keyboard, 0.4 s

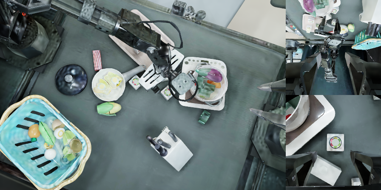R 65 706 163, 23 93 -28, -75 -1 -66, 60. L 247 469 74, -76 57 31, -37 2 -93, 46. Camera 757, -1 98 18, 100 1 0

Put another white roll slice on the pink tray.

R> w1 x1
